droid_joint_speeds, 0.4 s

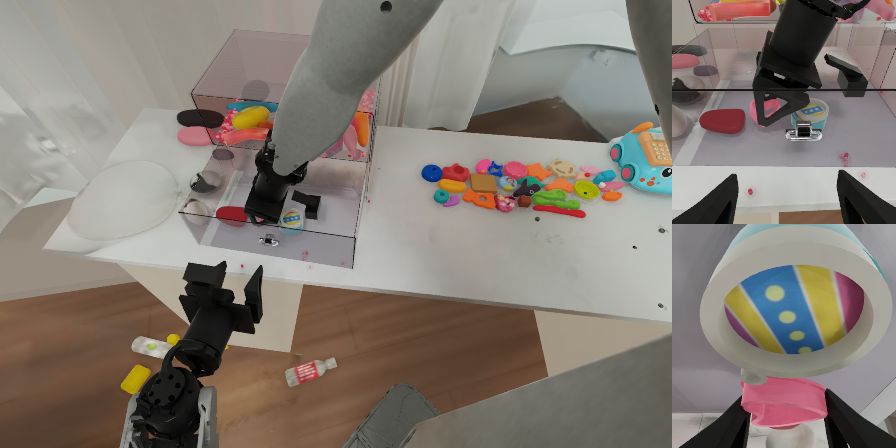R joints 55 -160 -13 105 49 5 0, 593 -169 37, 33 24 -91, -60 80 0, 45. L joints 1 26 -31 -122 19 32 15, 473 -56 102, 56 -79 -25, -81 -58 0, 61. Torso joints -522. Base. Head -45 55. Camera 186 4 597, 41 -39 -82, -70 -71 0

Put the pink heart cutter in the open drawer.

[0.03, -0.11, 0.11, -0.02, -0.08, -0.11, -0.06, 0.58, 0.00, 0.00, 0.00, 0.00, 0.00, 0.00, 0.00, 0.30, 0.000, 0.000, 0.000, 0.000, 0.00, 0.00]
